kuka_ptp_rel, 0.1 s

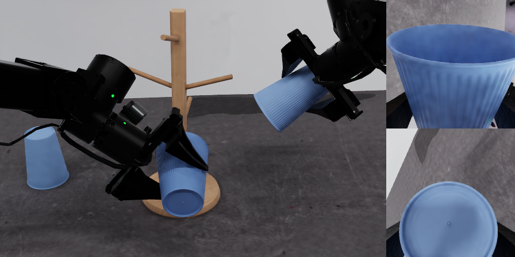R joints 10 75 70 -37 -9 62, 372 -225 224, 69 26 -68, -48 -54 -69, 70. L joints -38 87 61 -27 38 -44, 216 -12 155, -3 -79 -62, -14 -61 78, 71. Camera -330 21 531, 88 -7 -47, -8 -100 0

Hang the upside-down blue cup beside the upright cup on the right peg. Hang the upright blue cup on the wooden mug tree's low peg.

R: PTP_REL {A1 0.44, A2 -0.48, A3 0.79, A4 -0.81, A5 -0.38, A6 2.73}
R: GRIP(28.6)
L: PTP_REL {A1 1.47, A2 0.76, A3 1.61, A4 -3.36, A5 2.35, A6 -0.23}
L: GRIP(30.9)
